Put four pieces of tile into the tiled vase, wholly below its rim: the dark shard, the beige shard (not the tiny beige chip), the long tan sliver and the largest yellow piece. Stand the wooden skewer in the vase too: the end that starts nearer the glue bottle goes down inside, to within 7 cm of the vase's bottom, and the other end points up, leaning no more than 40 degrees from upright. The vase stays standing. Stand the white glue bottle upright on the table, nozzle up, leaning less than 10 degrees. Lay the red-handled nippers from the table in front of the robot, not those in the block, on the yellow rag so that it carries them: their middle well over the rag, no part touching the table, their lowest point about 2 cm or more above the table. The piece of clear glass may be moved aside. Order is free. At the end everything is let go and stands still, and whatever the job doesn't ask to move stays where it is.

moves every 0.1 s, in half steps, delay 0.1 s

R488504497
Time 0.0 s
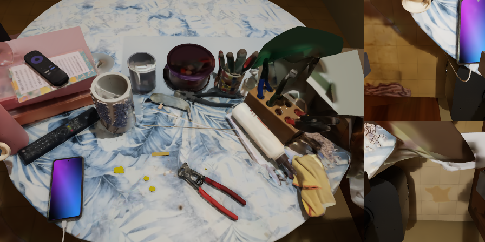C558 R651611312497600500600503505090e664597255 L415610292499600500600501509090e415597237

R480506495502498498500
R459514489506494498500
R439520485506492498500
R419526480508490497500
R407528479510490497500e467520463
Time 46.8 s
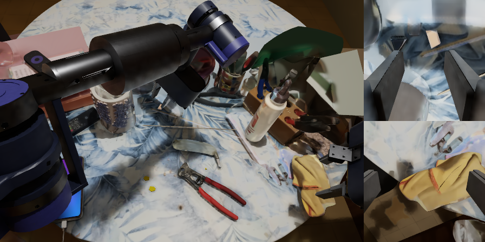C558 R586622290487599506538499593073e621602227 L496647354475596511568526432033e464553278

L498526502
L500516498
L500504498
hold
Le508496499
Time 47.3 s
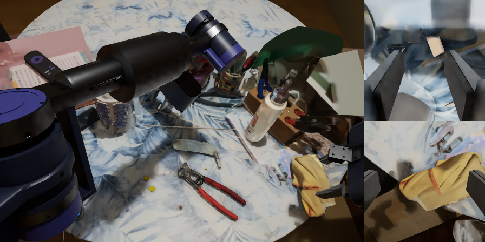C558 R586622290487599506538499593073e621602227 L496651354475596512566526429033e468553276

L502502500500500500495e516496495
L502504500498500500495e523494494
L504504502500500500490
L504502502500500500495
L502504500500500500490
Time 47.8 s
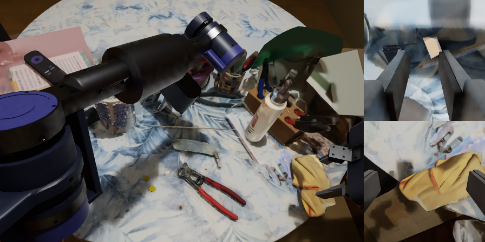C558 R586622290487599506538499593073e621602227 L496652354475596511566525429023e471553275

L502504500500500500495
L500504500500500500491
L502504500500500500495e506498498
L498506500500500500495
L500504500500500500495
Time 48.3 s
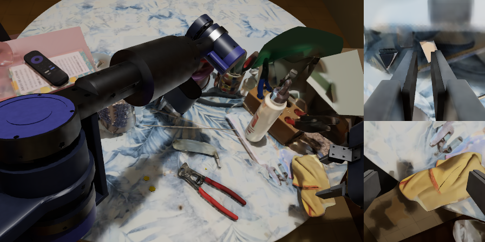C558 R586622290487599506538499593073e621602227 L496654354475596511566525429007e474552274

L500504500500500500496
L500504500
L500506500
L500506500
L500500500
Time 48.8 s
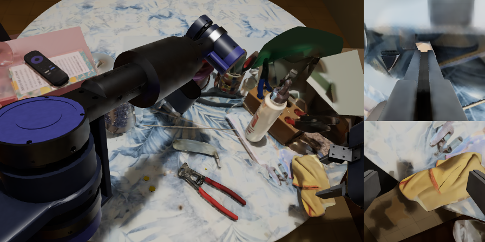C558 R586622290487599506538499593073e621602227 L496654355475596511566525429000e476552273

L500500500500500500505
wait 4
L500502500
L505502490
L511502481
L516502473
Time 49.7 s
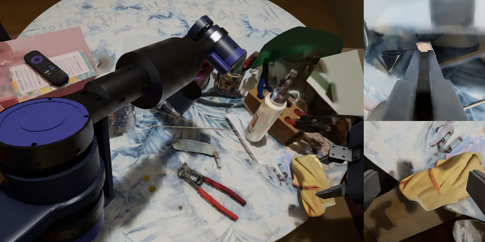C558 R586622290487599506538499593073e621602227 L497654354474596511566526429000e476552273

L517502467
L508502473
L512500479
L507492490498500500514
L502484500498498500505
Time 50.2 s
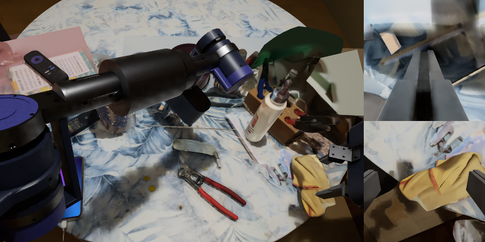C558 R586622290487599506538499593073e621602227 L502654346475596511566525429005e464556276

L502488502499486492500
L502494502499476486505e475490514
L502498504497472482515
L502500506496468480511
L504502504496466478512
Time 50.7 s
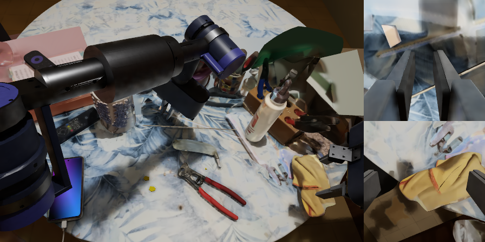C558 R586622290487599506538499593073e621602227 L502653346485599505580515442015e459554278

L504502506496466478510
L500502506497474484506
L502502502497482488500
L500502502498492494500
hold
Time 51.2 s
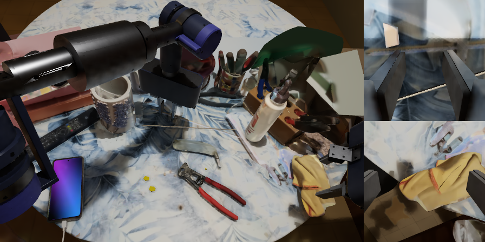C558 R586622290487599506538499593073e621602227 L503653347500600500593500463030e452555280

hold
hold
L491500513502500500500
L482502525506500498500
L480500529506498496500
L480500529506500496500
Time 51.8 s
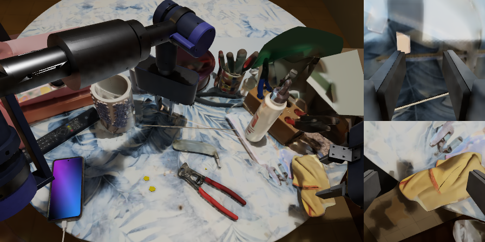C558 R586622290487599506538499593073e621602227 L501653350502600502593499463030e450555280

L491500515
L496500504
hold
hold
L500502500500496500500
L502504500
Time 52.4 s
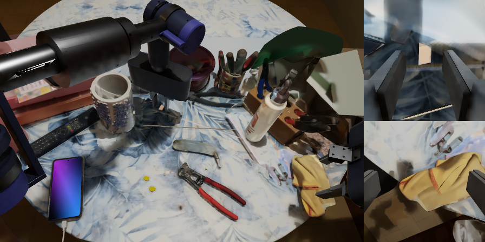C558 R586622290487599506538499593073e621602227 L499653353502600504593499464030e448555280

L504504500500496500500
L504502500500494500500
L502502500500494500500
L502504500
L502504500
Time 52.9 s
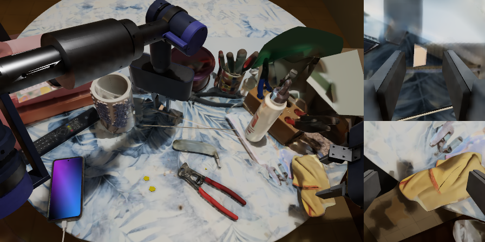C558 R586622290487599506538499593073e621602227 L500654353503600504595499468030e449556280

L502504500
L500504500
L500506498
L500506500
L500504500
